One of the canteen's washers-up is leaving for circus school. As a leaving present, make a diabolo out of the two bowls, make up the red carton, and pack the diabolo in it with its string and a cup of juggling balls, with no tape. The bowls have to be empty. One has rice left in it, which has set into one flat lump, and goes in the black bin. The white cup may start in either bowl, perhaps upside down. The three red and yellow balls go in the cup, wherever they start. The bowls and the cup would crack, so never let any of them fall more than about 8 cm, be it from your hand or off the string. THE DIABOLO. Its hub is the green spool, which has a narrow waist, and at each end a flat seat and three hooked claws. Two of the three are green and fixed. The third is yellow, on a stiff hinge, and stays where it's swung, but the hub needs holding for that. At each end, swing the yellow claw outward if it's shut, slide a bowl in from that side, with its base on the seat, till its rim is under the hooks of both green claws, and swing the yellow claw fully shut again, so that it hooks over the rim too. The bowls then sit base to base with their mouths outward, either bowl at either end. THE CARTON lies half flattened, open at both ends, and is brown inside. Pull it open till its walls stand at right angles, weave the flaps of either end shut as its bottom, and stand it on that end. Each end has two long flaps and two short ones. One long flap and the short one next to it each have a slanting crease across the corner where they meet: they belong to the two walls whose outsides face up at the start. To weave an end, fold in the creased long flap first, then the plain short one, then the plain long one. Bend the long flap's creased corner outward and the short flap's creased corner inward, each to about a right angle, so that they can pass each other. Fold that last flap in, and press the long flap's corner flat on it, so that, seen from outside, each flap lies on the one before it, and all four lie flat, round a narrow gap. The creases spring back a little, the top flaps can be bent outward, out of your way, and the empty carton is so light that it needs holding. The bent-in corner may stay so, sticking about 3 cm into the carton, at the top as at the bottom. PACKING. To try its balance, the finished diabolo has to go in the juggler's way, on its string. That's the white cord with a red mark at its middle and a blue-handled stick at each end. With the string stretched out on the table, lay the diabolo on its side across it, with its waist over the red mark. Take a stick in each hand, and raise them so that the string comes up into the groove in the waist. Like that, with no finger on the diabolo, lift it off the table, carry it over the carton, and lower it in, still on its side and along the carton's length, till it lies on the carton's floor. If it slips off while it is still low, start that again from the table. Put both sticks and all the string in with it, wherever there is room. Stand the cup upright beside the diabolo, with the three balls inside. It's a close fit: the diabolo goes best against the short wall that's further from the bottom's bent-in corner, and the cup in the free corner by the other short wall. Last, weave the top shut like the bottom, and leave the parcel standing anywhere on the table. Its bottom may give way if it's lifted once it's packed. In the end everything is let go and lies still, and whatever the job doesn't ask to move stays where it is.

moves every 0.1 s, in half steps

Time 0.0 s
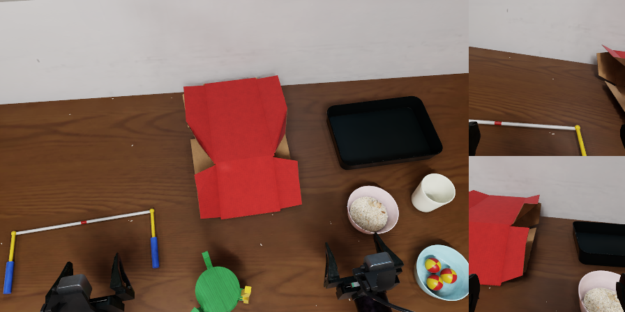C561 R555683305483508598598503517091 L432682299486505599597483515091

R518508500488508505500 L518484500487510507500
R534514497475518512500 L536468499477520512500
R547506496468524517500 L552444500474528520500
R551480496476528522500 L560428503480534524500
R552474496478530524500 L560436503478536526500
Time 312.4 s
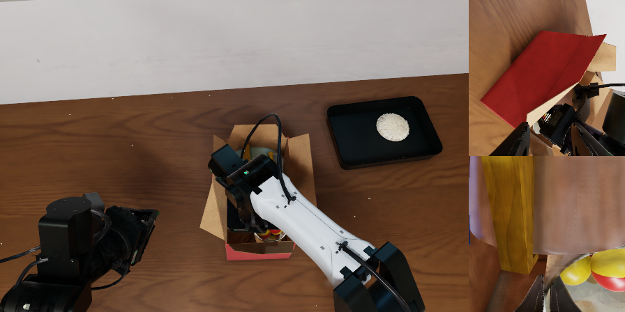C561 R509701315503600501599497490005 L465664311537565567532424557027

R512524497
R512522499
R512524499
R512526497
R512526497
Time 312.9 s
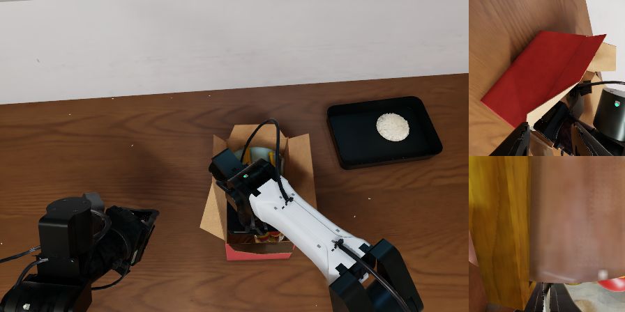C561 R509705315503600501599497490005 L465664311537565567532424557027

R512526497
R512520497
R512516497
R512516497
R512516497
R512516497
R512516497
R512516497
R512516497
R512516497
R512516497496502498514 L500500500500500500472
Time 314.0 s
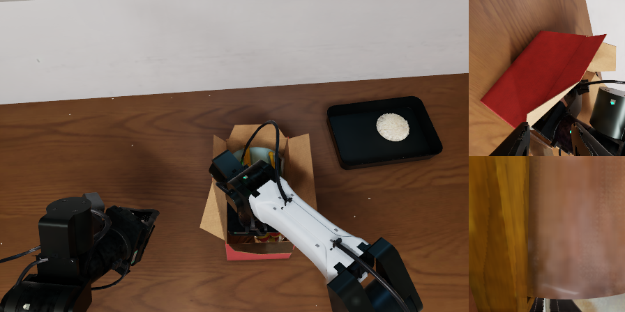C561 R509706315503600501599497490006 L465664311537565567532424557018

R512516497496502498514 L500500500500500500472
R514512495496502498511 L500500500500500500492
R510506497
R508504499
R508502499
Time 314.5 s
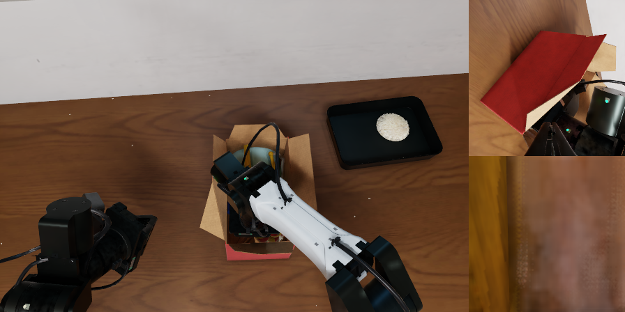C561 R510708315504600501599496489018 L465664311537565567532424557000

R506472501500500500500
R504442502504500502500
R501436506506500504500
R492412519515500511500
R492394519517500513500
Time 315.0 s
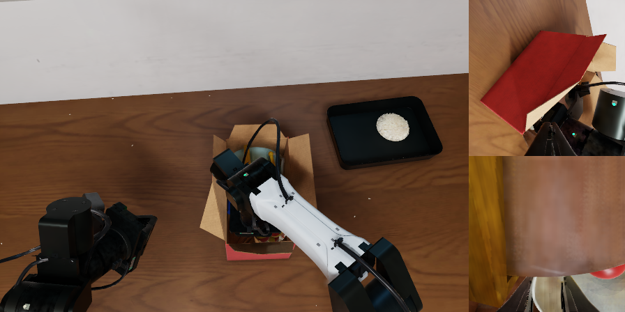C561 R511703314505600498599495489018 L465664311537565567532424557000

R492392519519502516500
R492384521528500522500
R494382518532500527500
R497386512532500527500
R499382514533500531500 L525510488502504498500
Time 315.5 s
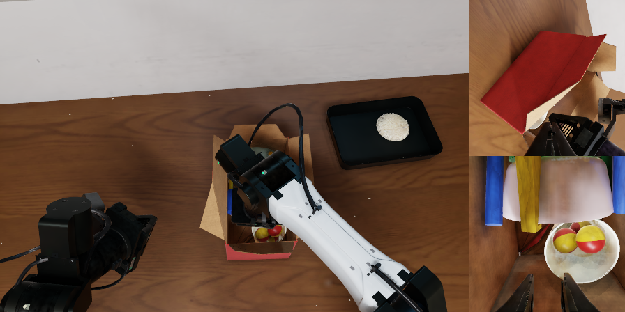C561 R509687317494599513599508489018 L465664311537565567532424556000

R501384510531500533500 L548518476502508498500
R506400504526500528500 L553522472500508498500
R516422495515502531482 L555524473500506500500
R525444490505506537482 L557528473500504500500
R527462484499506532500 L548528476
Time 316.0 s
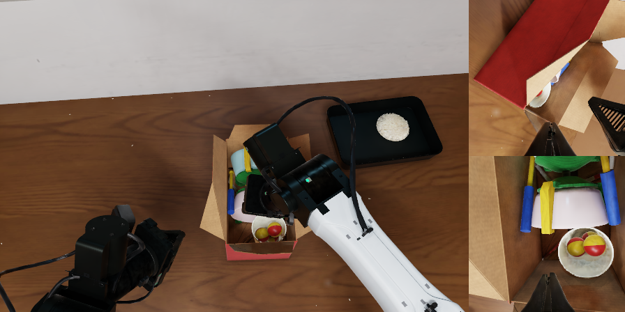C561 R512674319476594526595528486000 L479668304545563563536423552000

R526470478493504534500 L546528476500500500500
R524472476491504539500 L552528474502500500500
R522474478493502536500 L546526478
R520474474493502538500 L546528478500498500500
R519476469492502542500 L550528478502500500500
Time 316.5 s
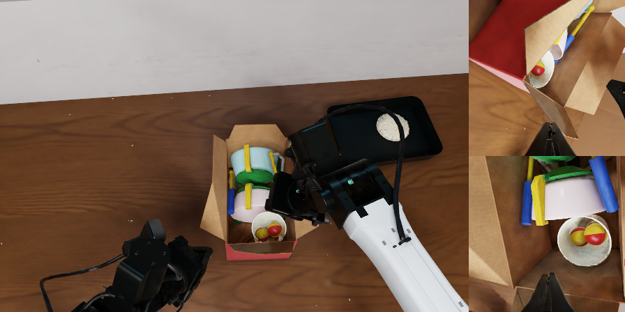C561 R518673317460589521586545476000 L491673298550562561538421549000

R518478473493502538500 L544528480
R509488471495500532500 L542530482500498502500
R501498470498498528500 L539530485500498504500
R501504468496498524500 L537532485
R502500472498498520500 L529528488500498504500
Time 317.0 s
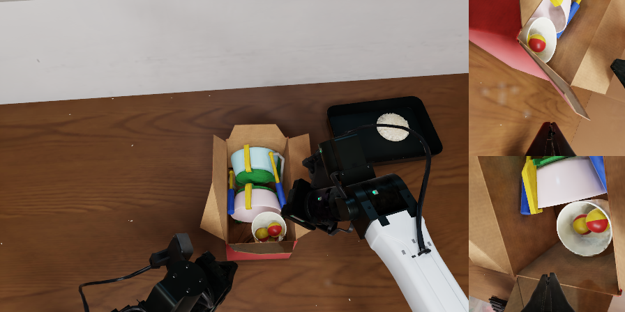C561 R521676314447583518577556470000 L502677292554561558540421546000

R498490480501498516500 L514520495
R498492480503498514500 L504516502500494504500
R498494482503498512500 L500512504500494504500
R500498480503500512500 L500510504
R502496482503500512500 L500508504
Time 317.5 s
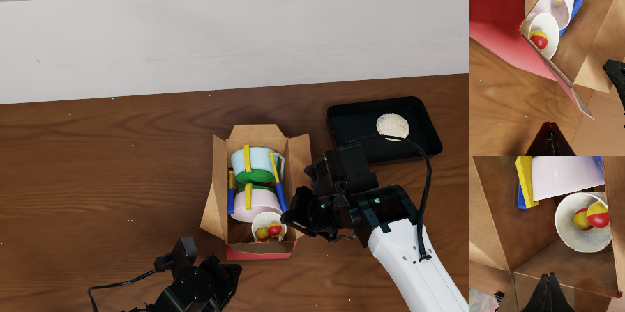C561 R521679312442580517574560469000 L503678292553561559539421547000

R502496482501500510500 L500508504
R501496484501500510500 L500508502
R499496486503500510500 L500508502
R499490486503502510500 L502508502
R499484488503500508500 L502508502
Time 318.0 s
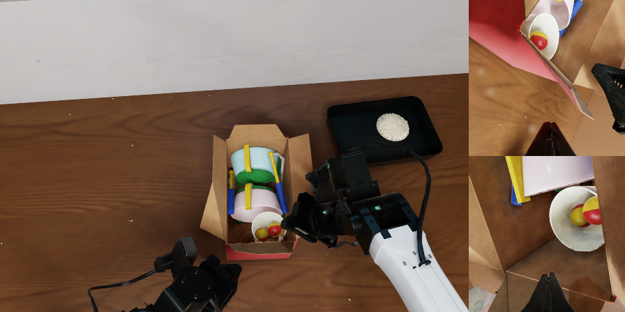C561 R521682310440579516572561468000 L503678292552561559539421547000

R499482490503500506500 L500508502
R501482492503500506500 L500508502
R501482492503500506500 L500508502
R501482492503500506500 L500508502
R499482492504500504500 L500508502
R499482492504500504500 L500508502
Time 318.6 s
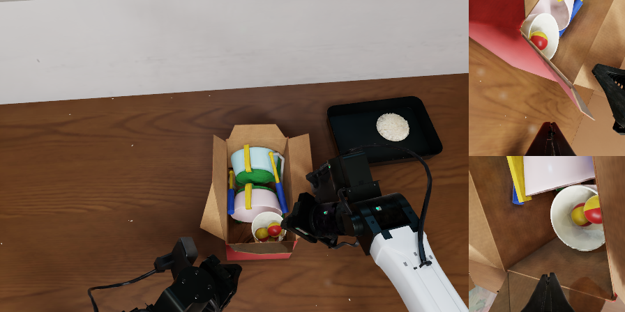C561 R521681310440578516572562468000 L503678292552561559539421547000

R499484492 L500508502
R501482492504500504500 L500508502
R501482492 L500504502
R499482492504500504500
R499482492504500504500
R501482492504500504500
R499482492504500504500
R499482492504500504500
R499484492504500504500
R499482492504500504500
R499482492
R501482492504500504500
R499482492504500504500
R501482492504500504500
R501482492504500504500
R499482492504500504500
R499482492504500504500
R499482492504500504500
R499482492504500504500 L498502520
